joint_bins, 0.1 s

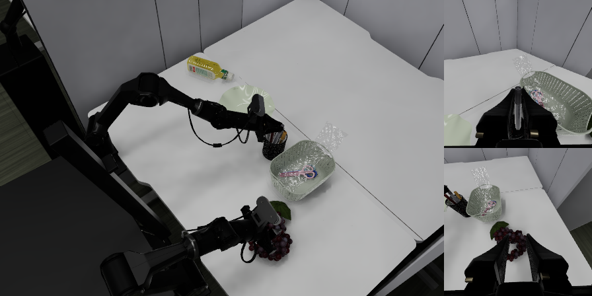R joints -3 53 -27 -2 22 2, 264 -329 219, 76 -6 -65, -10 -100 -2, 31. L joints -34 130 -87 1 -22 -1, 530 -38 170, 80 -53 -27, -54 -84 3, 13. Camera -105 -611 1259, 32 46 -83, 82 -57 0

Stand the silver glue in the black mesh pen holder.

128 128 128 128 128 128 82 128 129 129 128 126 128 0
